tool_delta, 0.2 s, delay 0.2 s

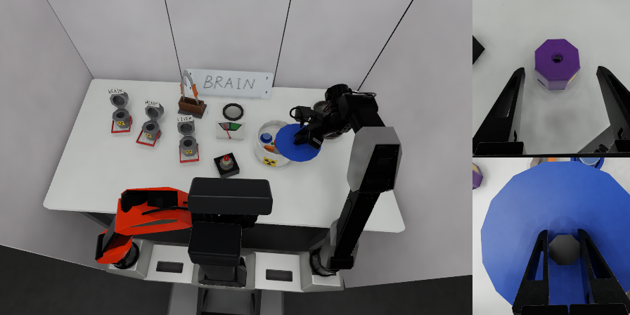R 228 736 471, -55 83 10, 21 2 98, 24. L 68 841 301, 53 52 67, 79 0 -62, 65. Camera 899, 2 88 48, 100 -2 0

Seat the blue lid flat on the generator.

R543534557490506509476 L500500500500500500501
